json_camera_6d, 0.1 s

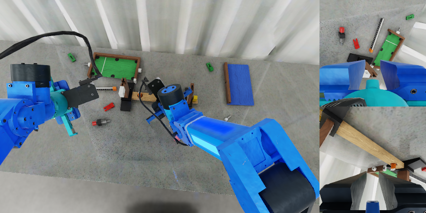R 12 -27 722, -24 -33 91, -82 57 -1, 22. L -246 -19 572, 0 -15 99, -34 -93 -14, 26. Camera 750, 0 -38 -92
{"right": {"position": [0.012, -0.027, 0.722], "rotation": [0.517, 0.750, 0.412, -0.821, 0.571, -0.010], "gripper": 0.022}, "left": {"position": [-0.246, -0.019, 0.572], "rotation": [-0.941, 0.333, 0.054, -0.338, -0.931, -0.140], "gripper": 0.026}}

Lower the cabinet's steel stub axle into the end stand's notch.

{"right": {"position": [-0.035, -0.033, 0.745], "rotation": [0.393, 0.817, 0.423, -0.867, 0.482, -0.124], "gripper": 0.022}, "left": {"position": [-0.244, -0.026, 0.570], "rotation": [-0.937, 0.340, 0.078, -0.348, -0.924, -0.159], "gripper": 0.026}}
